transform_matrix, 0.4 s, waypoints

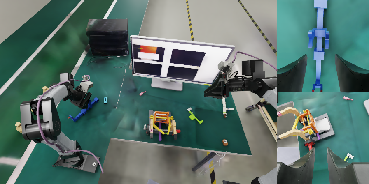R 355 -162 280, 8 92 -38, 96 -17 -23, 21. L 303 496 76, 43 -18 -89, -39 -92 0, 50. Camera -141 80 869, 60 11 -79, 18 -98 0
right matrix: 0.274 0.959 0.077 0.355 0.346 -0.173 0.922 -0.162 0.898 -0.226 -0.379 0.280; gripper: 0.021
left matrix: 0.815 -0.391 0.427 0.303 -0.345 -0.920 -0.184 0.496 0.465 0.003 -0.885 0.076; gripper: 0.050

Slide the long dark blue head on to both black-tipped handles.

right matrix: 0.276 0.958 0.077 0.355 0.345 -0.173 0.922 -0.162 0.897 -0.228 -0.379 0.280
left matrix: 0.782 -0.440 0.442 0.320 -0.382 -0.898 -0.220 0.492 0.493 0.003 -0.870 0.069
